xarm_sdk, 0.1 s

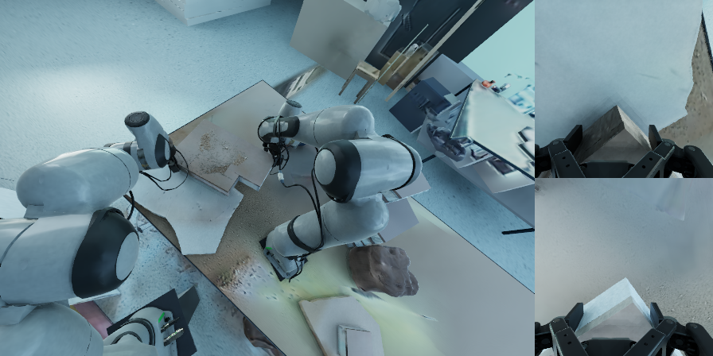R 398 -451 112, -13 12 -98, -99 2 14, 90. L 585 -23 87, 10 -16 -98, 99 -12 12, 90. Camera 65 -2 919, 26 -42 -87, -50 -83 25
right.set_servo_cartesian([397.8, -450.5, 112.1, 172.1, 6.5, -92.0])
right.set_gripper_position(850)
left.set_servo_cartesian([585.3, -23.1, 87.4, 173.3, 8.4, 82.4])
left.set_gripper_position(850)

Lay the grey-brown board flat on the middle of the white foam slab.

right.set_servo_cartesian([405.0, -381.9, 124.5, 172.4, 7.9, -93.8])
left.set_servo_cartesian([557.2, -35.7, 113.4, 172.3, 12.2, 80.4])
left.set_gripper_position(845)
